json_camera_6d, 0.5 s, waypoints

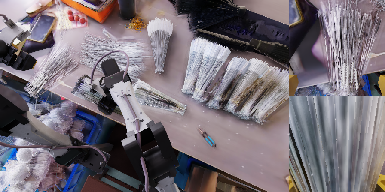R -145 28 769, -38 32 87, 46 -75 48, 60. L -445 -152 682, 21 -1 98, 81 55 -17, 93. Camera 784, 1 -23 -97
{"right": {"position": [-0.145, 0.028, 0.769], "rotation": [-0.806, -0.576, -0.136, 0.456, -0.751, 0.478], "gripper": 0.060}, "left": {"position": [-0.445, -0.152, 0.682], "rotation": [0.541, -0.832, -0.122, 0.814, 0.554, -0.172], "gripper": 0.093}}

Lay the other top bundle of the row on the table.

{"right": {"position": [-0.148, 0.031, 0.771], "rotation": [-0.800, -0.581, -0.150, 0.443, -0.740, 0.505], "gripper": 0.019}, "left": {"position": [-0.444, -0.157, 0.666], "rotation": [0.554, -0.820, -0.143, 0.809, 0.571, -0.137], "gripper": 0.094}}
